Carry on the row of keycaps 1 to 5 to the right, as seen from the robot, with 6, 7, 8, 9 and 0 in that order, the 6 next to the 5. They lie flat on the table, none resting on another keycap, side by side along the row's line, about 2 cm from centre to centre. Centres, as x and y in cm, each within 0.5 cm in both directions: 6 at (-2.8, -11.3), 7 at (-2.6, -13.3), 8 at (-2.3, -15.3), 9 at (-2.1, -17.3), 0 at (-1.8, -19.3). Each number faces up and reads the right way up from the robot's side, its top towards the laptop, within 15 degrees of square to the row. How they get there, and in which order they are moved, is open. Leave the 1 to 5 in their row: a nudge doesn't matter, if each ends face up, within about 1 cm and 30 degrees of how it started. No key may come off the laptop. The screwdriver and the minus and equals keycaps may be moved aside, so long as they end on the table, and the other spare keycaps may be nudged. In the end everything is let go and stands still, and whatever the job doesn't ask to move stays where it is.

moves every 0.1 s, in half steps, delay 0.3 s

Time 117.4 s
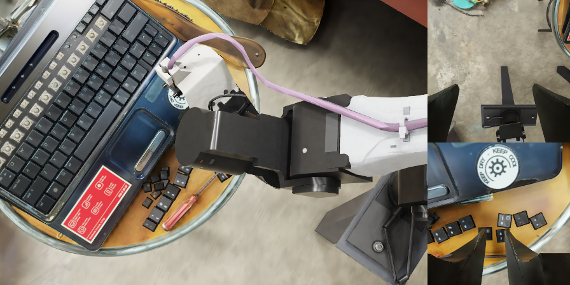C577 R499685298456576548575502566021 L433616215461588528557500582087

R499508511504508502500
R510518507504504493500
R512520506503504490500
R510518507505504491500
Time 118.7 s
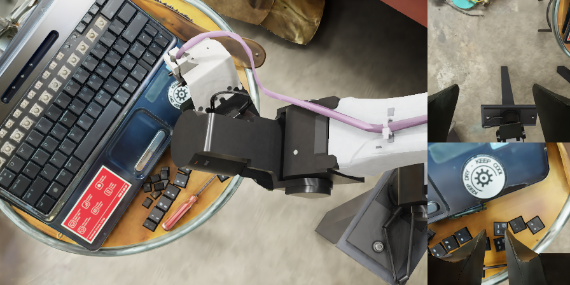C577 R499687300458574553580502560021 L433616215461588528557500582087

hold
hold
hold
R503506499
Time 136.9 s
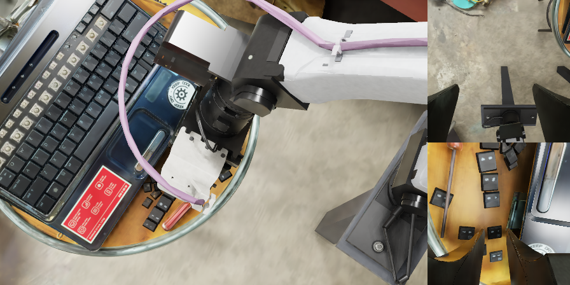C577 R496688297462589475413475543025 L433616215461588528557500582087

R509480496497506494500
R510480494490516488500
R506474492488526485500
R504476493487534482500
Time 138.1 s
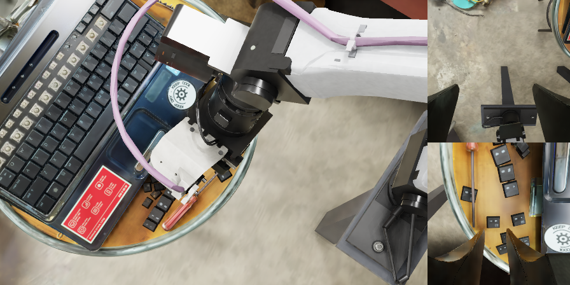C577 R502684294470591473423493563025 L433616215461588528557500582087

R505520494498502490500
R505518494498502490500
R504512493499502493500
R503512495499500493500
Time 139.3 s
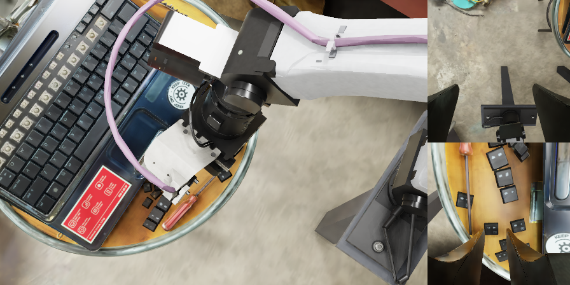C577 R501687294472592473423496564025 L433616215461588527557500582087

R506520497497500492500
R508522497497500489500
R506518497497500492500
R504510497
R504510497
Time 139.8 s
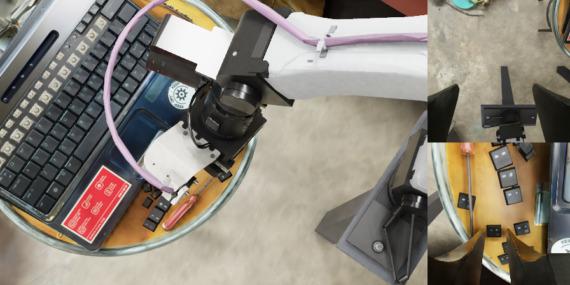C577 R502689294476593471424500564025 L433616215461588527557500582087

R504510497498500495488
R504510497498500495488
R506510497498500495492
R510510494497500494500
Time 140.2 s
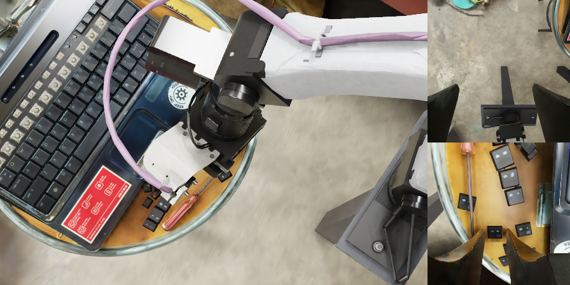C577 R502689294476593472424500565021 L433616215461588527557500582087

R510510494497500494500
R510510494497500494500
R502492496499500502500
R496474500502500510500
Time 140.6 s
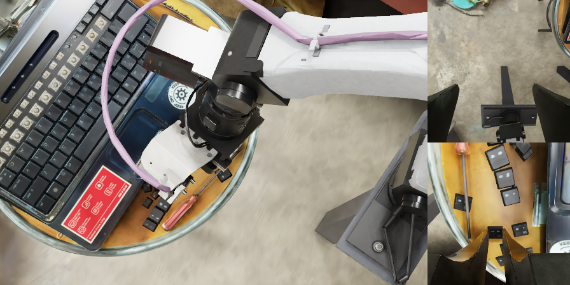C577 R501689294475593472424499565016 L433616215461588527557500582087

R496472498502500510500
R499468497503500508500
R501472494502496505500
R496472495503492508500
R479472496508482515500
R466470496511474522500
R459472497514466525500
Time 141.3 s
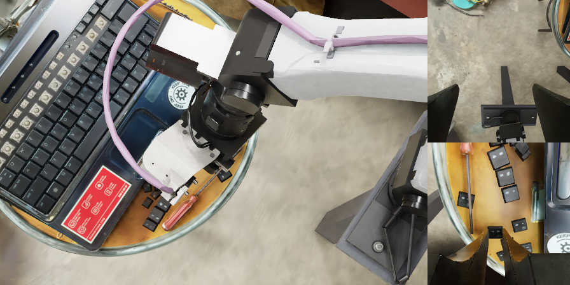C577 R502687294474593473424497564016 L433616215461588527557500582087

R455474499516464526500
R464482500513468523500
R472488501510474519500
R481496502508482515500
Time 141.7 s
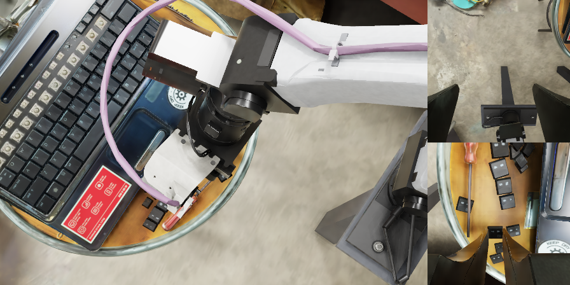C577 R498685292470592473417489554016 L433616215461588527557500582087

R488504501504488509500
R499510497503492504500
R501514498501494503500
R504520497
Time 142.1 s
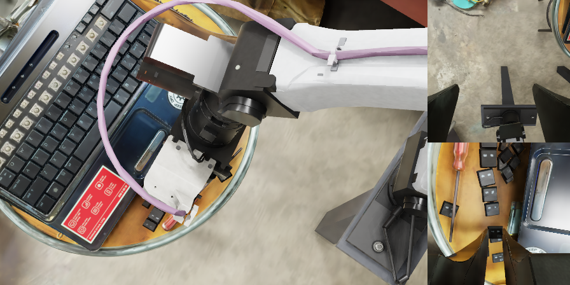C577 R494685293466590475414480546016 L433616215461588527557500582087

R504522497
R506516497
R506510497
R504504497
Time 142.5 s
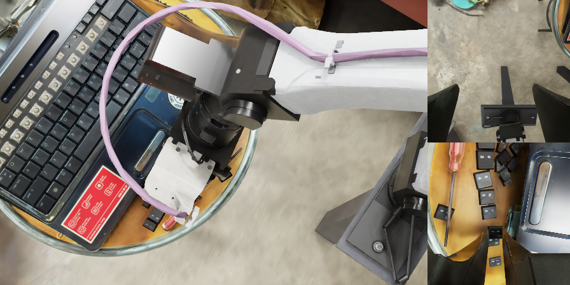C577 R493687293465590475414479546016 L433616215461588527557500582087

R504504497
R504504497
R504504497
R502502496
hold
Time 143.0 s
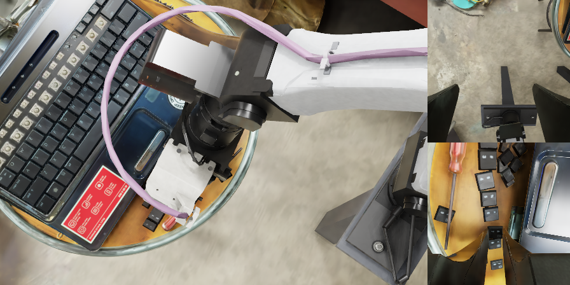C577 R494688293465590475413479546016 L433616215461588527557500582087

hold
hold
R501500498
R501502498
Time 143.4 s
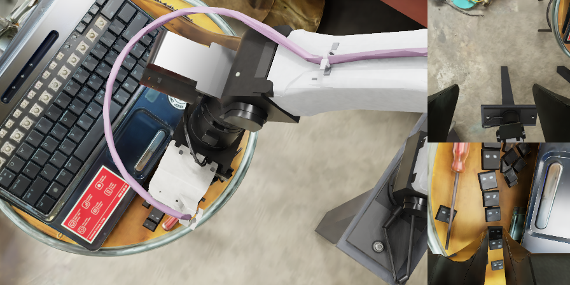C577 R494688293466590475413479544016 L433616215461588527557500582087

R500502500500500500510
R500500500500500500510
R500500500500500500507
hold
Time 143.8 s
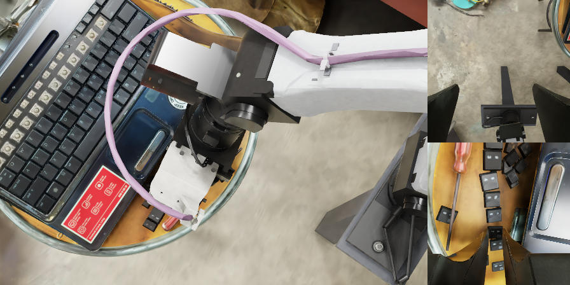C577 R494688293465590474413479544018 L433616215461588527557500582087

hold
hold
R495488502502500505500
R491476504503500508500
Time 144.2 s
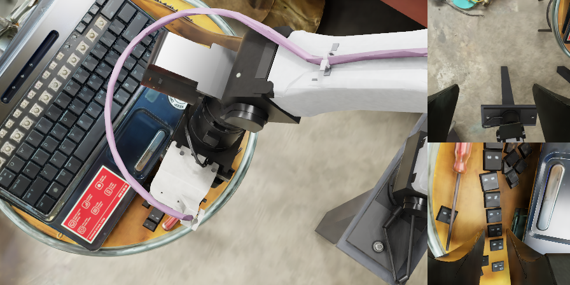C577 R494688293465590474413479544025 L433616215461588527557500582087

R492472503503500508500
R495470502503500508500
R496470500502508505500
R496472498500516500500
R496474498499536493500
R494476503499556488500
R489472508501572489500
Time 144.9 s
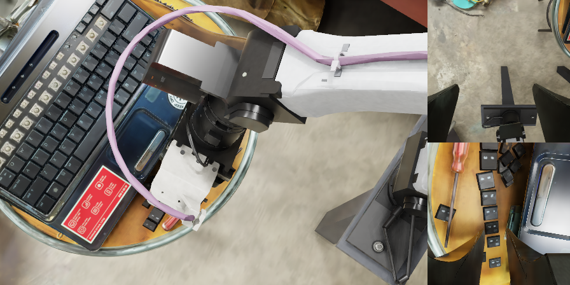C577 R494686292463590475413477544025 L433616215461588527557500582087

R487472511502582492500
R489474512501588494500
R485472515502590496500
R483472516502590501500
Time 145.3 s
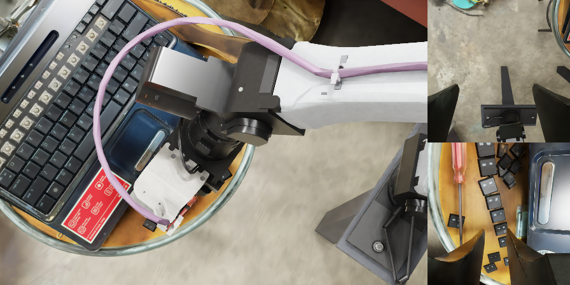C577 R495686290466592482426485565025 L433616215461588527557500582087

R483472516503590504500
R485476515502590505500
R484474514503590508500
R482474513503590511500
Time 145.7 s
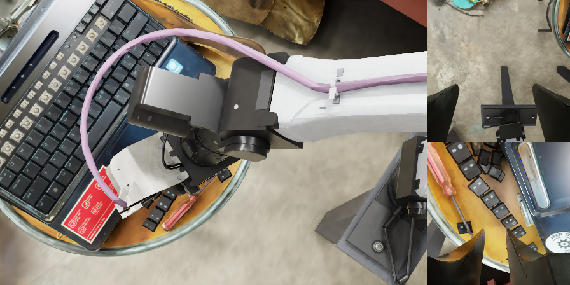C577 R496686290467594496456489589025 L433616215461588527557500582087

R482474513504590513500
R482474513504590518500
R482474513505590521500
R484476514505590525500
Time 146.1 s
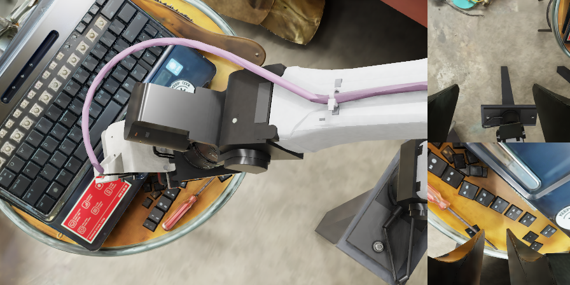C577 R498686289469595508494490599025 L433616215461588527557500582087

R488476514505590525500
R495480513506590528500
R503484513505588530500
R505488512507588531500
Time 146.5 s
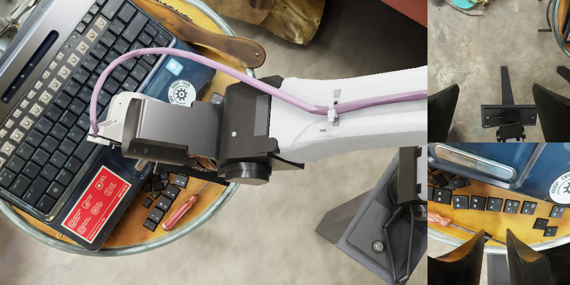C577 R497685289468593521533490594025 L433616215461588528557500582087

R502486514507586535500
R499488515509572531500
R497490519509558527500
R493496519508540520500
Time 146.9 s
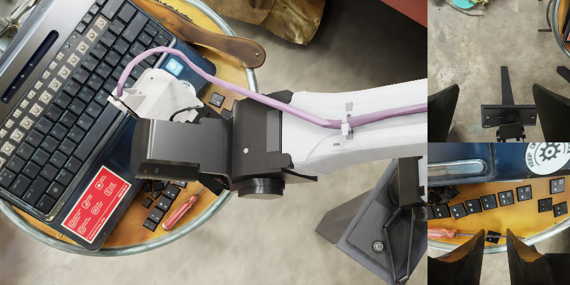C577 R499686288470589533567495574025 L433616215461588528557500582087

R494500517508526515500
R499506515508516506500
R503510515509512500500
R503506515507508499500
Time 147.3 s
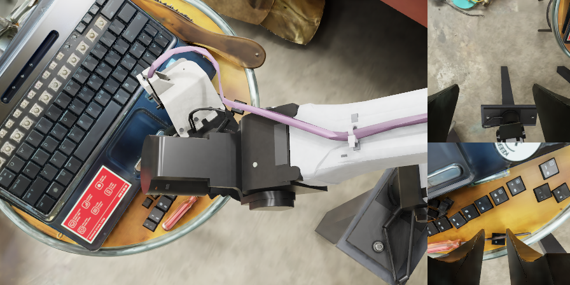C577 R498687288470587540581501559025 L433616215461588528557500582087

R502502514509508500500
R500498513508508502500
R499496515508506502500
R499496515508506502500
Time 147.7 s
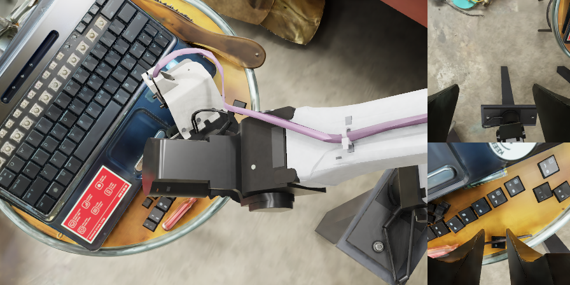C577 R499688288471587540582500558025 L433616215461588528557500582087

R500496513508506502500
R498496512508506502500
R500498509506504501500
R500498504
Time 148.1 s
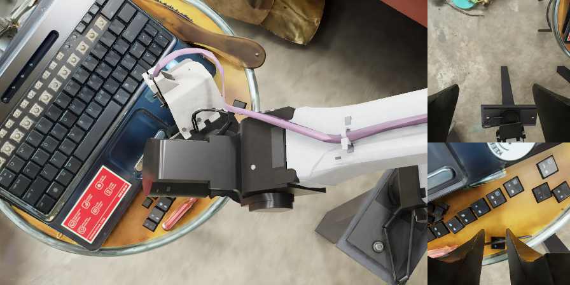C577 R499688289471586542582500557025 L433616215461588527557500582087

hold
hold
hold
hold
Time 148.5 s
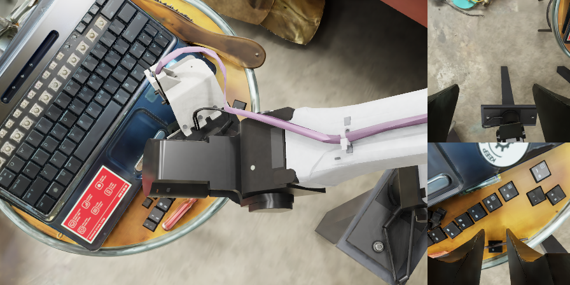C577 R499688290472585545583499555025 L433616215461588527557500582087

R500502496
R502502492
R508502488
R511502488499502502500
R514502491
R512498490
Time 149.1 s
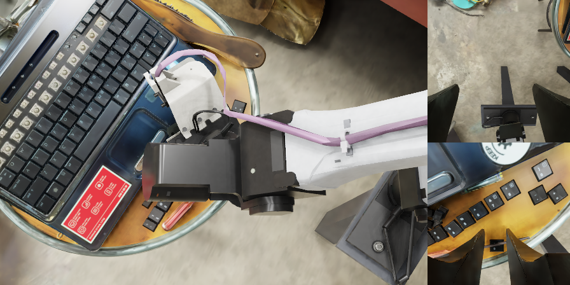C577 R499688289471585544583499556025 L433616215461588527557500582087

R511494488
R511494488
R509494491
R510494494
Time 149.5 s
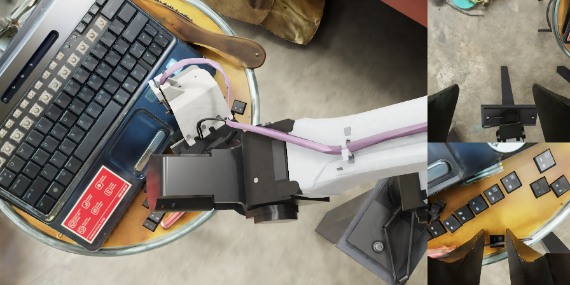C577 R500689287472585545583499555025 L433616215461588527557500582087

R509494496
R508494497
R505494498
R505494498
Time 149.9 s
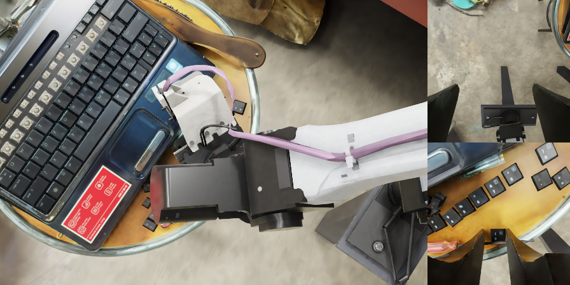C577 R501689286472585545583499555025 L433616215461588527557500582087

R503494499
hold
hold
hold
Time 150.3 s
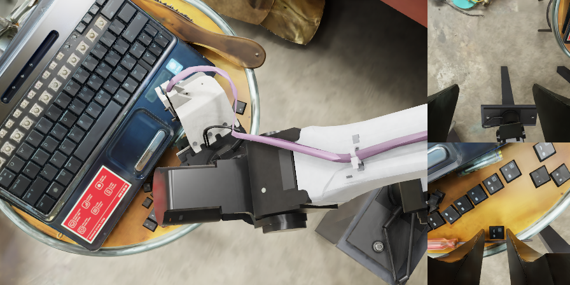C577 R502688286471585545584499555025 L433616215461588527557500582087

hold
R502504501
R503508499499498497500
R504512500500498496500
R506516501499498493500
R506516501499498493500
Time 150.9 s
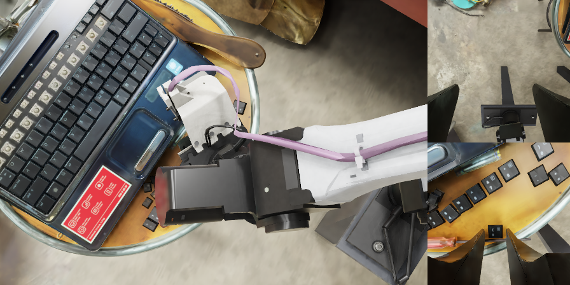C577 R502688286471585545584499555025 L433616215461588527557500582087

R506516501499498493500
R506516501499498493488
R506516501499500493488
R505512498498498495493
R505510498
R507510499
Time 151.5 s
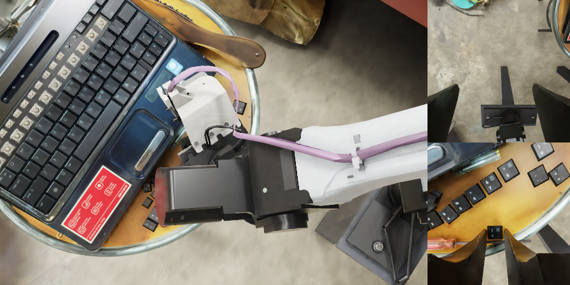C577 R502689286472585545584499555016 L433616215461588527557500582087

R505512498
R502504501499498497500
R498498504500498500500
R492486503499498506500
R487474503498498512500
R486470502498500512500
R485468503499500511500
R486472509499496506500
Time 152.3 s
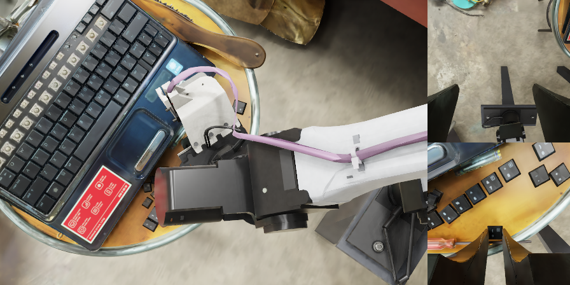C577 R502688286471585544583499555016 L433616215461588527557500582087

R485468515499492506500
R483466529501478507500
R482468540503466508500
R485474546505456507500
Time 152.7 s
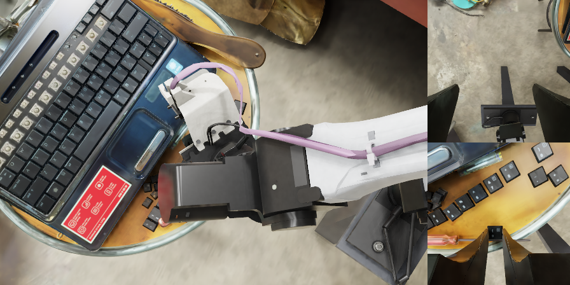C577 R502687286469584544583501556016 L433616215461588527557500582087

R495484545506450501500
R496488543508446502500
R493490539510444503500
R493490539512444504500
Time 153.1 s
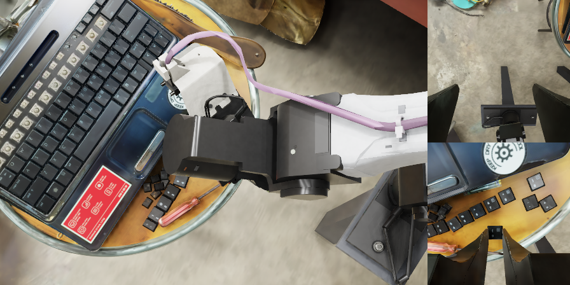C577 R500683295459582540574505567016 L433616215461588527557500582087

R492492537511446506500
R493490523509456505500
R492494512506464505500
R489498508505472507500
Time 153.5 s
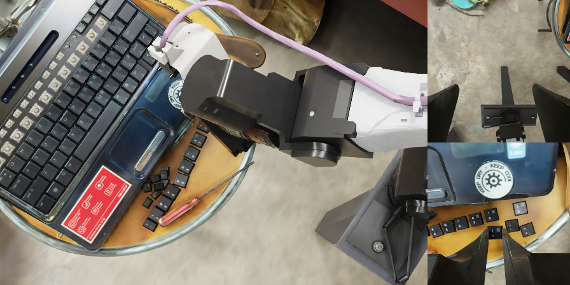C577 R499683303449579534558503582016 L433616215461588527557500582087

R487504507503480506500
R488506505502486505500
R489508503501492503500
R492512503
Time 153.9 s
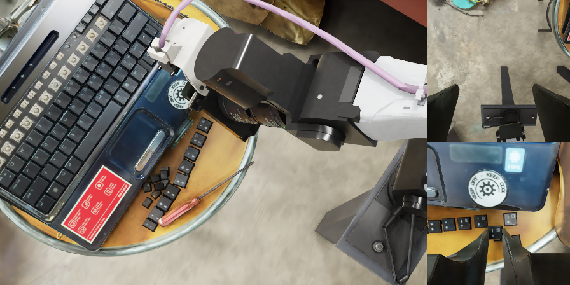C577 R499684305444578529547500589016 L433616215461588527557500582087

R489512503
R489514503
R492510503
R495504502
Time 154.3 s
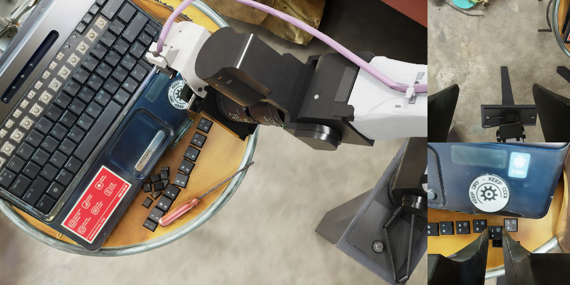C577 R498686306443577528544500590016 L433616215461588527557500582087

R495498502
R492496503
R492496503
R495496502
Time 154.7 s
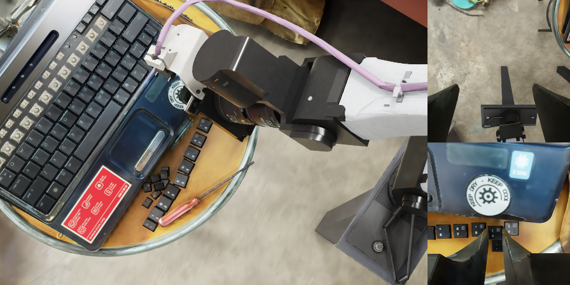C577 R498688306443577528544500590016 L433616215461588527557500582087

R496496503
R496496503
R496496503
R497496501
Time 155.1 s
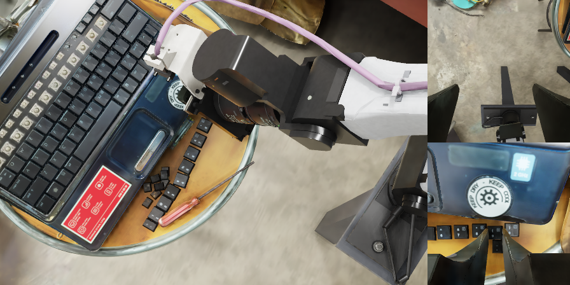C577 R497688306443577527543500590016 L433616215461588527557500582087

R497496501
R497496501
R497496501
R497496501
R497496501
R497496501
R497496501
R497496501
R497496501
R497496501
R497496501
R497496501
R497496501
R497496501
R497496501
R497496501
R497498501500500500508
R497498501500500500508
R497498501500500500505
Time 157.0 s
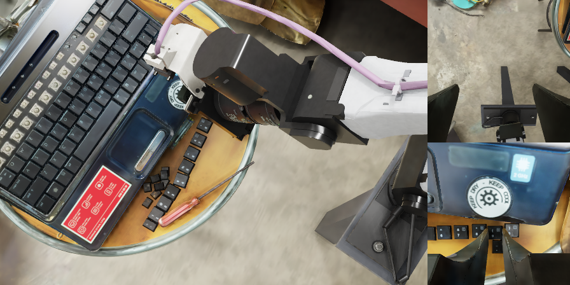C577 R497688306442577527543500590016 L433616215461588527557500582087

hold
hold
hold
R497490501502500505500
